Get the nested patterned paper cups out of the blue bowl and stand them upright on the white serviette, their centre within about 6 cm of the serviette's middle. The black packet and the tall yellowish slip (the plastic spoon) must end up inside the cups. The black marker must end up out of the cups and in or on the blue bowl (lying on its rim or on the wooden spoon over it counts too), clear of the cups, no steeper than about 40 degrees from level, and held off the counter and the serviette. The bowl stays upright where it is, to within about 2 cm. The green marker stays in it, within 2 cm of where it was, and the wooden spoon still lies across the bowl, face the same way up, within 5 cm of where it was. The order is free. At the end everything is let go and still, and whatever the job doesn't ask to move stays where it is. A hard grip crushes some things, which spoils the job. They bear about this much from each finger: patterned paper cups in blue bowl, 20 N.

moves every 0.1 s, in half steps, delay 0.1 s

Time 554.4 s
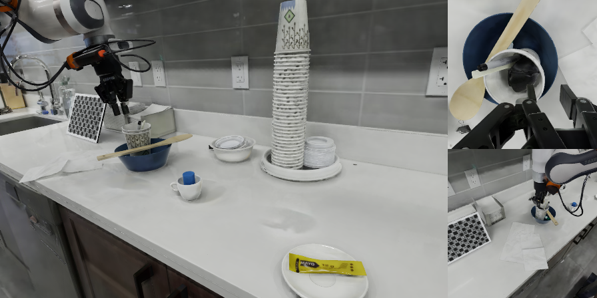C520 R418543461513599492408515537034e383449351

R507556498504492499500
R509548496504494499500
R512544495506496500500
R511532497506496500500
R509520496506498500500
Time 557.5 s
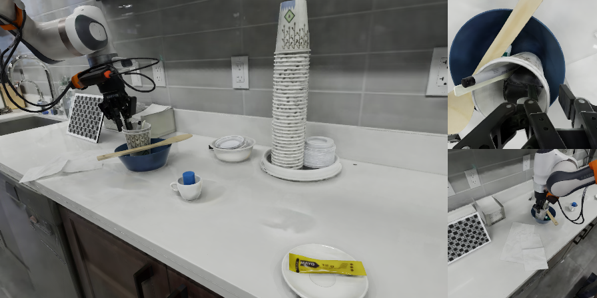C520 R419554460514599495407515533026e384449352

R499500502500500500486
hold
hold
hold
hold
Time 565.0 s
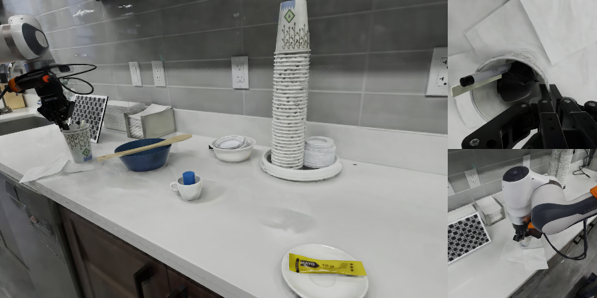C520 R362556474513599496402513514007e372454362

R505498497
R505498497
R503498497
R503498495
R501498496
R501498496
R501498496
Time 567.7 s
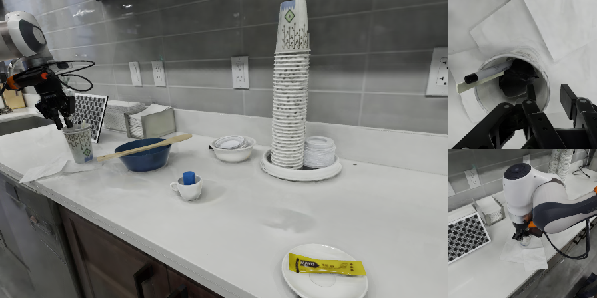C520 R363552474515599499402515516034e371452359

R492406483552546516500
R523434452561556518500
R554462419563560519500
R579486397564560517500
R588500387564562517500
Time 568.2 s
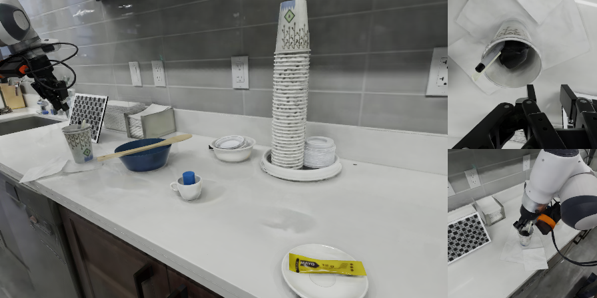C520 R365537474511595530411496545034e368442342

R581516404556554515500
R574528424548548513500
R550538461531530508500
R531544494517516507500
R514540518507508506500
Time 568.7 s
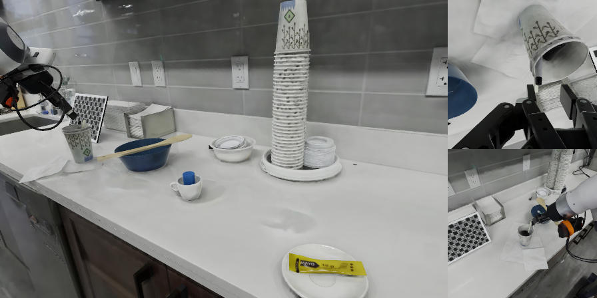C520 R379541461518581555428472564034e365436325

R506534533503504505500
R501532542
R504530549
R505522545
R504514538
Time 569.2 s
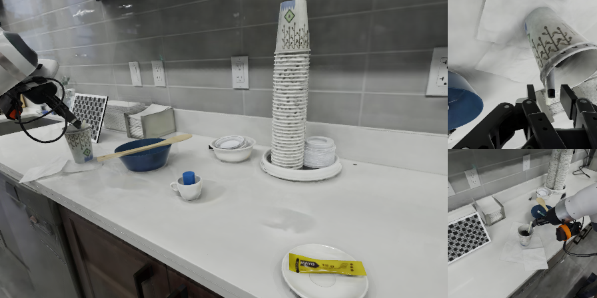C520 R380547461519581556431471566034e368437329

R506508533
R505502528
R504500526
R504500524
R504502524
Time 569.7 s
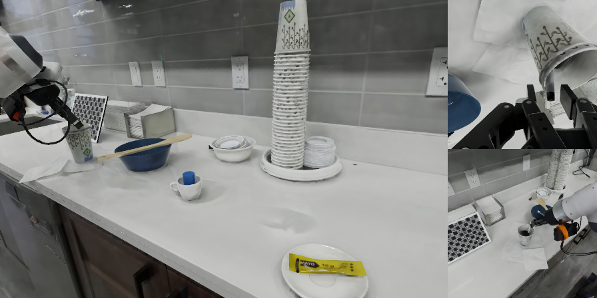C520 R381548463518581556431470566034e370438332

R504502524
R504502524
R504502524
R504502524
R505502522
R503504519
R502504515
R499504510
R498502508
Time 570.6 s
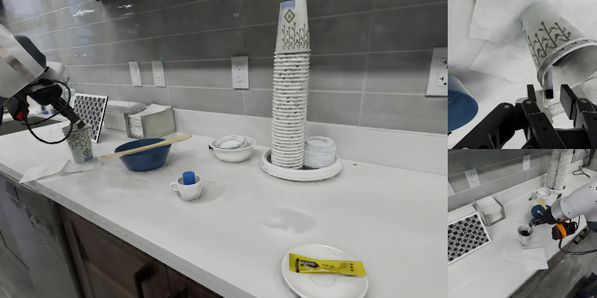C520 R381548465518581556431469566034e371439333

R498500506
R500500506
R500500506
R500500506
R500500506
R500500506
R500500506
R498500506
R499502504
R499502504500500500466
R501502504500500500466
R501502504500500500469
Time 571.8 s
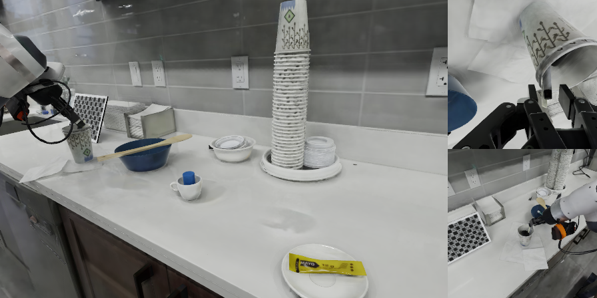C520 R381548465518580557431469565026e371439333

R501500504500500500479
R501500504500500500489
R501500504500500500492
R501502504500500500492
R501502504500500500492
R501502504
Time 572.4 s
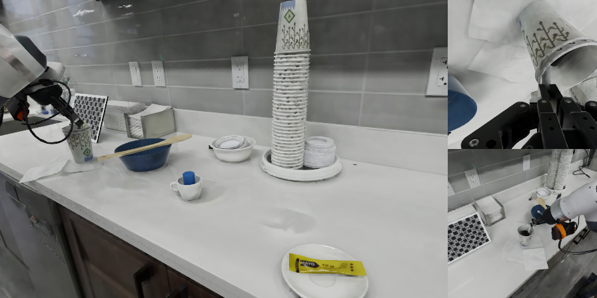C520 R381548465518580557431469565008e371439334

R501502504
R501502504
hold
R504492501
R506484500
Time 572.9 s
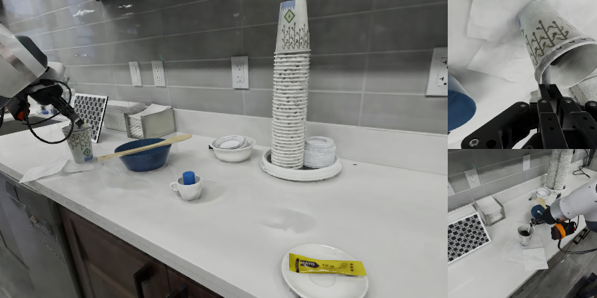C520 R381548466518580557431469565008e371439334

R513458497
R518434494
R523408490
R526392480
R524386471
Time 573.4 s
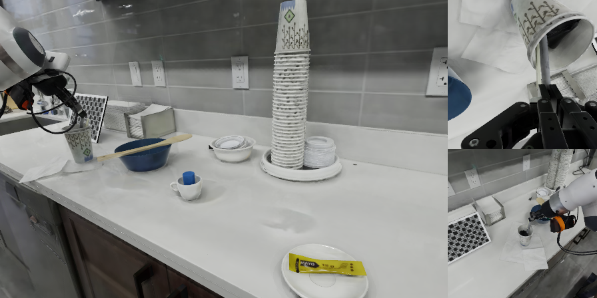C520 R384540469516580558432467565008e369438331

R519386466495500495492
R514392464
R513398468
R510416472
R507432475
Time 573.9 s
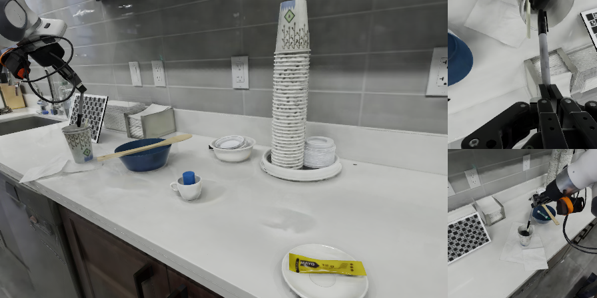C520 R389518467519579558431469565008e362436321

R502460478
R497478479
R495492480495498503492
R494496482495498503492
R494496482497498503492
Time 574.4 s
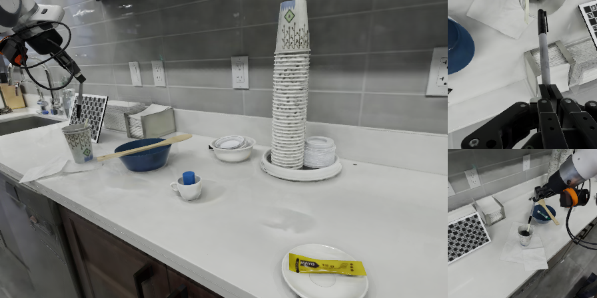C520 R390514466520579558431469565008e361435318

R494496482497498503492
R494496482497498503492
R492496481497498503492
R492496481497498503492
R494496482
R496496482
R496496482
R496496482
R496496482
R496496482
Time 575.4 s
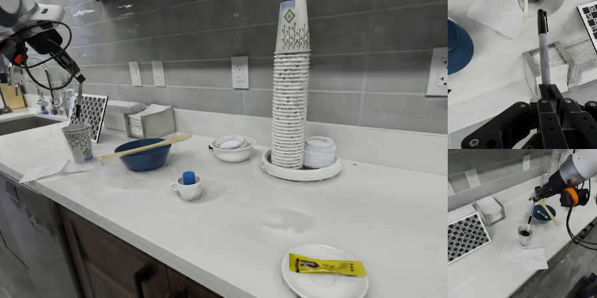C520 R390514466518580558431469565008e361435317

R496496482
R497498487
R499502489
R500504494
R501504496
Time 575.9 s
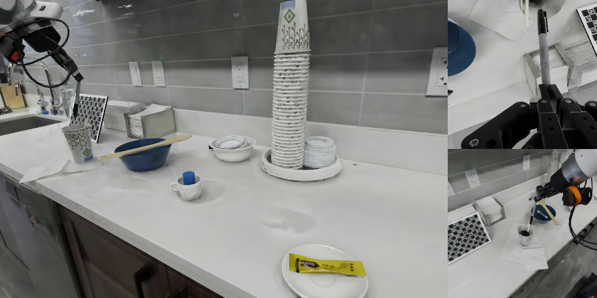C520 R389513465518580557431469565008e360435316

R501504496
R501504496
R499504496
R499504496
R499504496
R516504496493500502492
R532502498488500505492
R574500501477502510492
R607496510467504516492
R636508519458504520492
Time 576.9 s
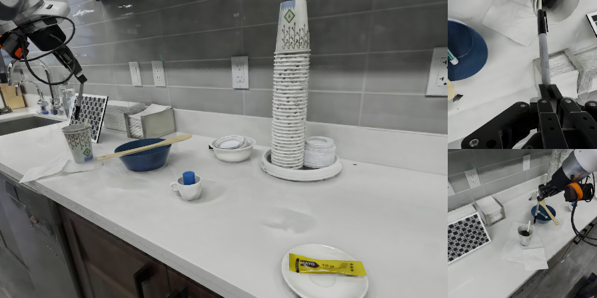C520 R395514461516585550432473568008e362435317

R651526532451504522492
R655560541448504525492
R655586549447506527492
R648612551447506527492
R640626551448506525492
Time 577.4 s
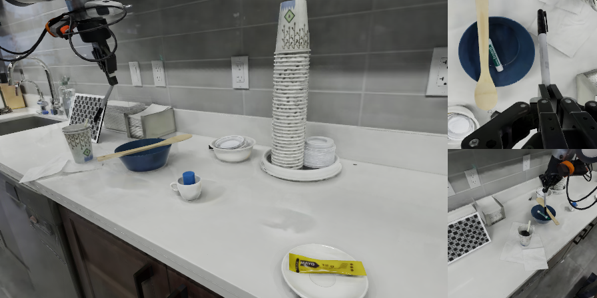C520 R420519458504598519437488577008e374440333

R621642553454506527492
R608652553457504528492
R586654552466504526492
R568652549474504526492
R552632545481504524492
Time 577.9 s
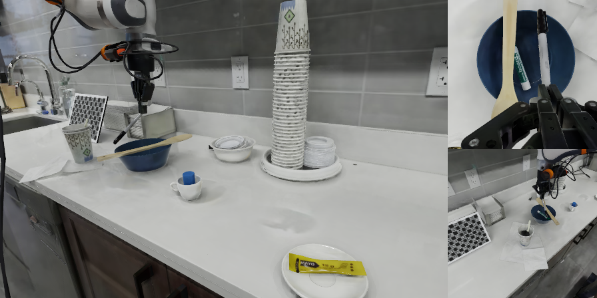C520 R435544461486599490439500579008e392459359

R544612538486504521492
R539584533490506514492
R534564528495506511492
R531550525496506507492
R530544520496506507492
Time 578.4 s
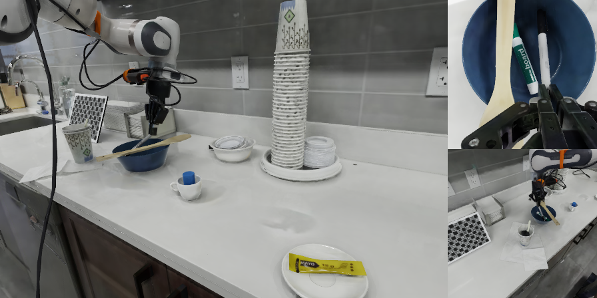C520 R439562465475595480438501579008e401479372

R526536517499506504492
R525530515499508502492
R524526512502508501492
R522520510500506500492
R521518508500506500492
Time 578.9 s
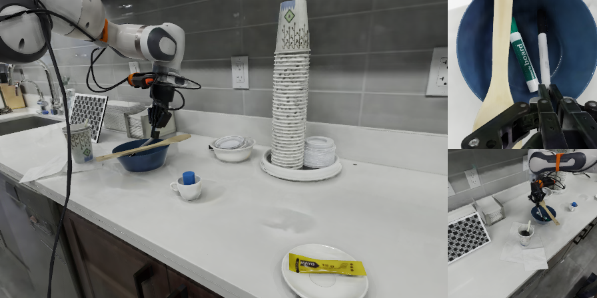C520 R440564466473594479438500579008e402485375

R521518508500506500492
R521520508500508500492
R519522507500508500492
R519522507500508500492
R519522507500508500492
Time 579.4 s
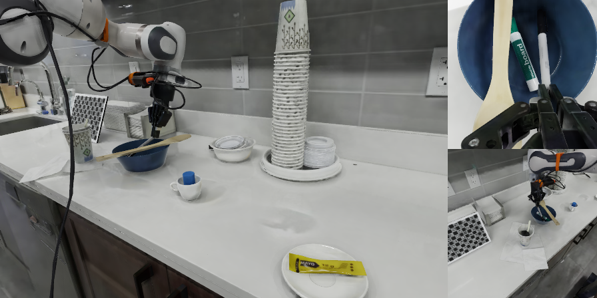C520 R440564466473594479438500579008e403486375

R519522507501506498492
R519522507501506498492
R519522507501506498492
R519522507501508498492
R519522507501508498492
R519522507501508498492
R519522507501508498492
R519522507501508498492
R519520507501508498492
R519516507502506499492
R515510506
R511504507
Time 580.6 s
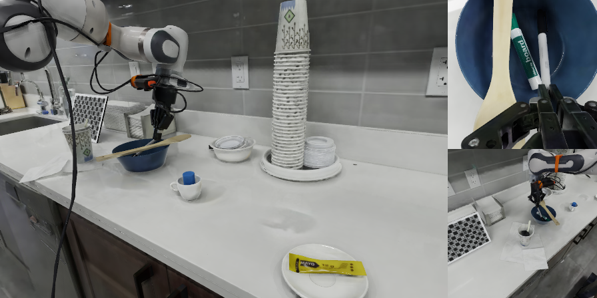C520 R441566466472594479440500580008e403488375

R506500508
R506500508
R504502507
R507502506
R507502506
R507502506501502498516
R507502506501502498516
R505502505501502498516
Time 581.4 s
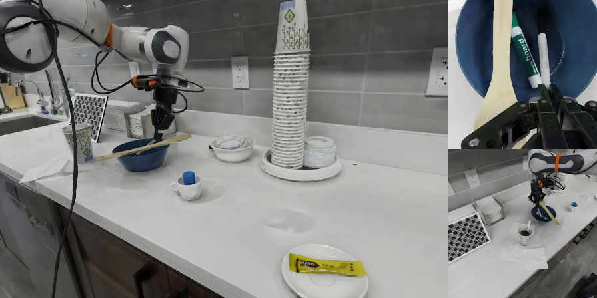C520 R442566466472594479440500580013e404488375

R503502503501502498507
R504502501
R504502501
R504502501
R504502501
R504502501
R504502501
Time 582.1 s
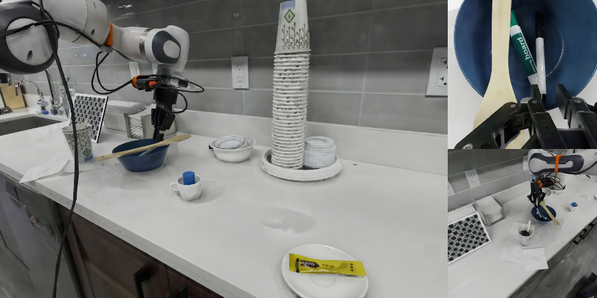C520 R442566467472594480440500580024e404489376

R504502501
R504488499503500495500
R502474499504500491500
R496438491508500486500
R488400482512498478500
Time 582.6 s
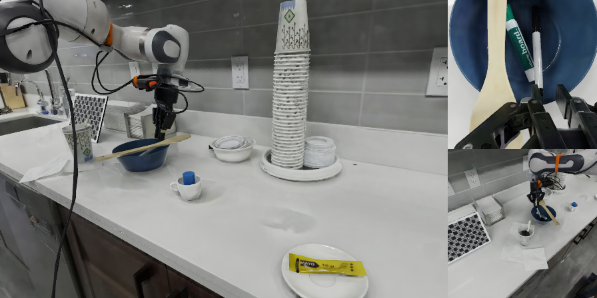C520 R443565469474595484441498581024e403485374

R482374473512498476500
R475364460511498476500
R475384454508498479500
R477412455505498481500
R484454459501500488500
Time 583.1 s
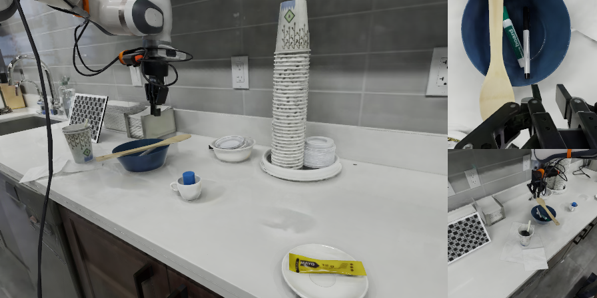C520 R441542470487599494441497581024e398469367

R489484464498500491500
R496502470497500495500
R498508475
R500504477
R502500478
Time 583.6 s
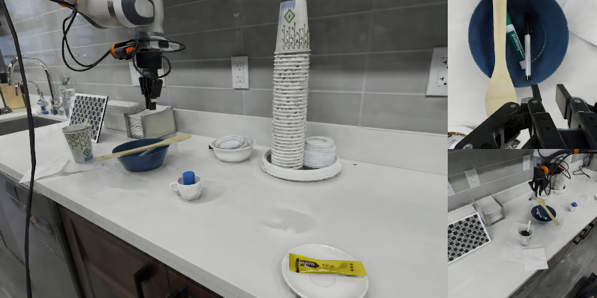C520 R439541468488599494441498581024e395463363

R501496480
R501494480
R501494480
R501494480
R501494480
R503494480
R502496484
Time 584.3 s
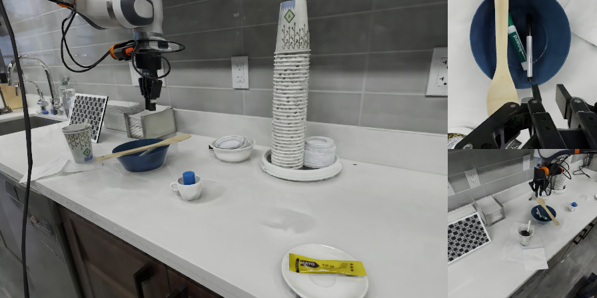C520 R440540466489599494441499581024e394462362

R500498492
R501500496
hold
hold
hold
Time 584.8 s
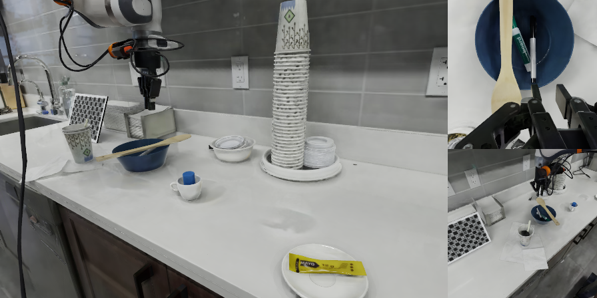C520 R440540465490599493441499581024e394460361

hold
hold
hold
hold
hold
hold
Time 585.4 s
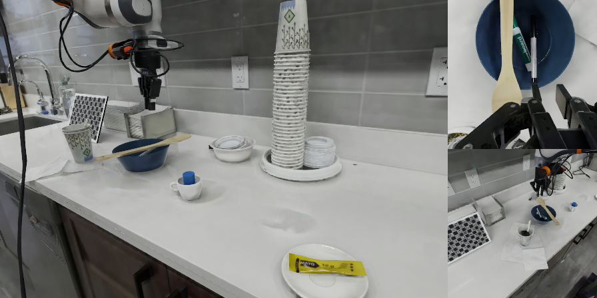C520 R440540465490599493441500581024e394460361

hold
hold
hold
hold
hold
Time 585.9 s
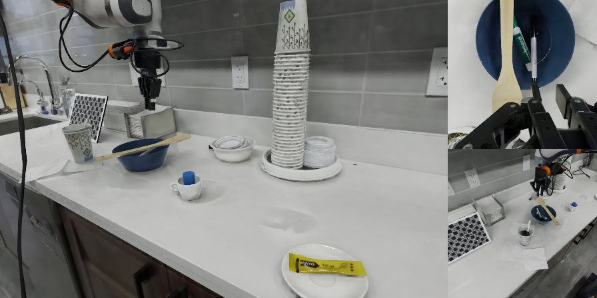C520 R440540465490599493441500581024e394460361

done
